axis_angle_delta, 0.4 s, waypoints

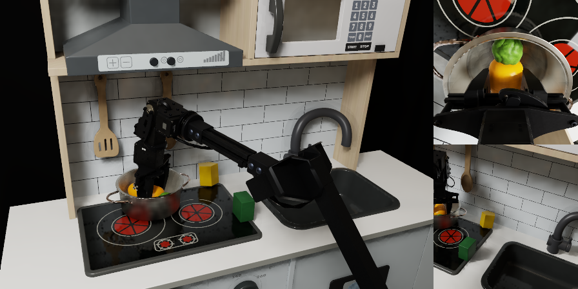R 433 179 100, 10 10 -99, -64 76 1, 35. Camera -190 334 467, 84 -38 -39, -40 -92 3

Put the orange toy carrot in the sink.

position: -0.3 -0.2 2.9; rotation: 0.23 -0.97 -0.08 4.4; gripper: 0.0
